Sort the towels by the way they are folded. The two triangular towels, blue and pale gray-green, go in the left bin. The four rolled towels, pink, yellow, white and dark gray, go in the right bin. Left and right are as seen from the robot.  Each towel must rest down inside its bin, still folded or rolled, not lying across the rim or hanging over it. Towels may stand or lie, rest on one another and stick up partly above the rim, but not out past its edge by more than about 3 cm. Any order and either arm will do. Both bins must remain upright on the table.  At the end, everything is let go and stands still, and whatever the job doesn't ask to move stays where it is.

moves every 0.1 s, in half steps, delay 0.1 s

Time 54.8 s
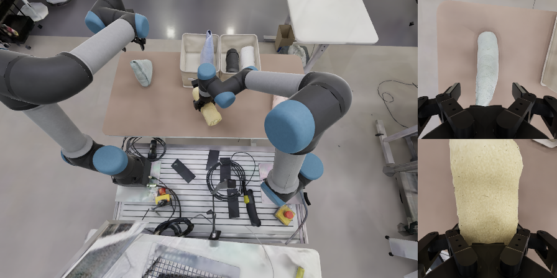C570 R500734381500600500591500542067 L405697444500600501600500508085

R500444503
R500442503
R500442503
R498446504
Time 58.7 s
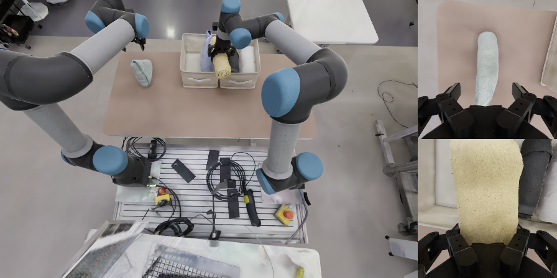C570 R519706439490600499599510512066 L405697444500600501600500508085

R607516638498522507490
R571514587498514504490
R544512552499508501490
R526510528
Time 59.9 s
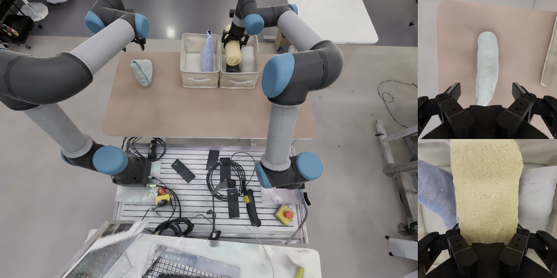C570 R534708460487599500599513501066 L405697444500600501600500508085

hold
R499510496
R502522493
R502530490501502501490
R502538493
R500544494
R500544497
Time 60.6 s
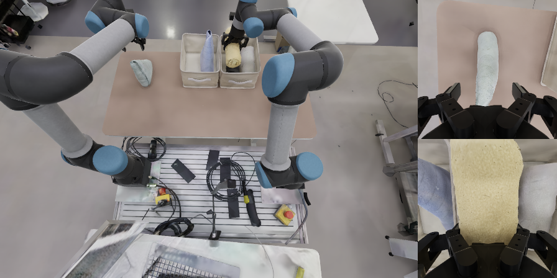C570 R534712459487599500599513501067 L405697444500600501600500508085

R501548499
R500550500
R500550500
R500548500
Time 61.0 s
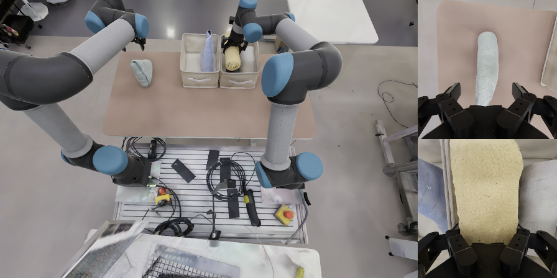C570 R534717459486599500599514500067 L405697444500600501600500508085

R500536500500500500514
R500524500500500500512
R500514500500500500512
R500506500500500500512
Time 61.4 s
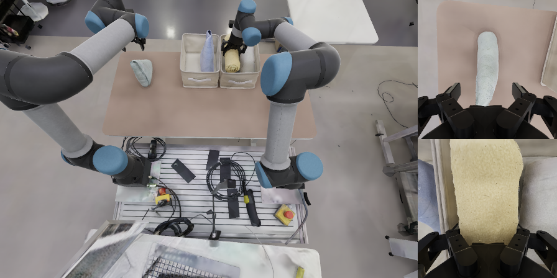C570 R534722459486599500599514500068 L405697444500600501600500508085

R500504500500500500511
hold
R500488500
R501476499
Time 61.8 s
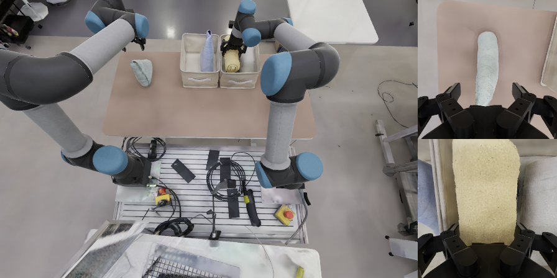C570 R534722459486599500599514500079 L405697444500600501600500508085

R501464499
R500452500
R501444501
R500440503
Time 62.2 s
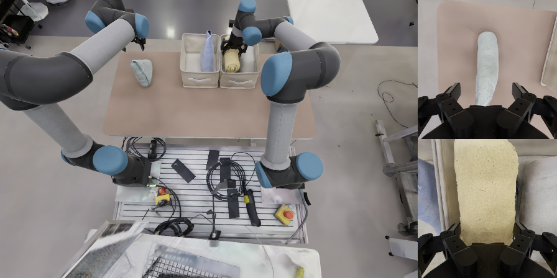C570 R534720458486599499599514500079 L405697444500600501600500508085

R500438503
R500444503
R501444501500500500506
R501442501500500500506
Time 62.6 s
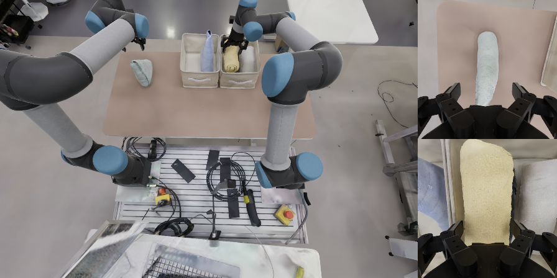C570 R534715459486599499599514500079 L405697444500600501600500508085

R501444501500500500506
R504448502503500500506
R507454502
R507464502
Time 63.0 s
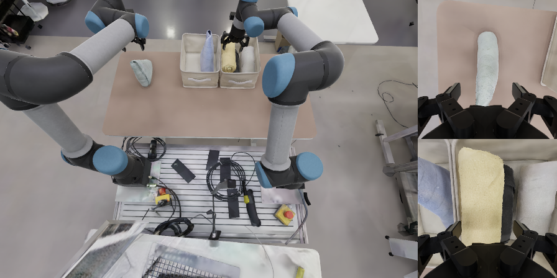C570 R535710459486599499599514500085 L405697444500600501600500508085

R506472503
R504478502
R501482501
R501482501
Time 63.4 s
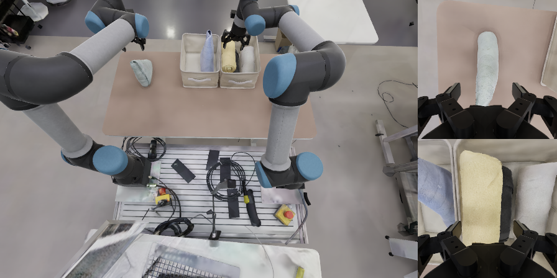C570 R535708459486599499599514500085 L405697444500600501600500508085

R501484501
R501486501
R501490501
R501494501
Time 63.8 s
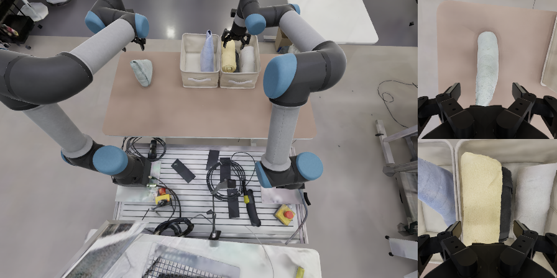C570 R535706459486599500599514500085 L405697444500600501600500508085

hold
hold
hold
hold
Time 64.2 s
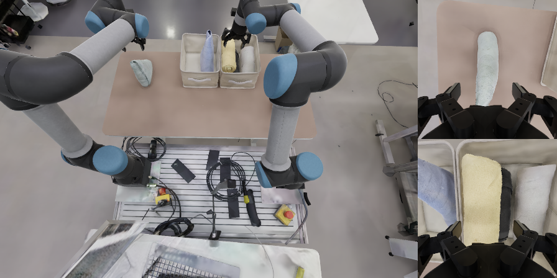C570 R536705459486599500599514500085 L405697444500600501600500508085

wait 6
R513502496
R549504485499504499500
R605506466499506496500
R664506439499510493500
R718510406502514490500
R683508416500512492500
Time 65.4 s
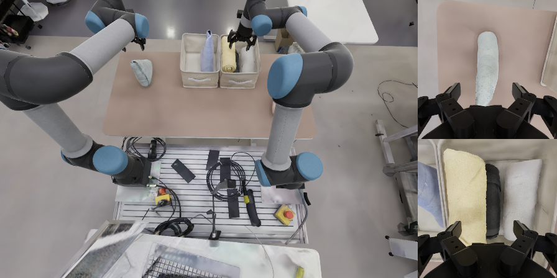C570 R546707456488599500599512498085 L405697444500600501600500508085

R706516387502514490500
R717526355500516489500
R674524379500514492500
R685534347499516490500
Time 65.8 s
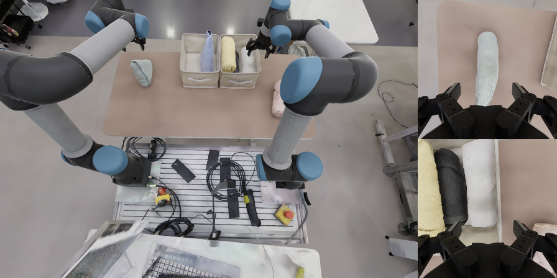C570 R571709443492600501599508492085 L405697444500600501600500508085

R679542322499516490500
R638536355499514490500
R633542337499514490500
R615546338498514491500
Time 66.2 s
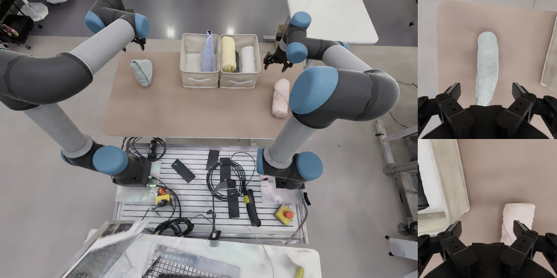C570 R592713425496600501599504486085 L405697444500600501600500508085

R600546343498512491500
R576540370497510494500
R549528409499506496500
R528518445
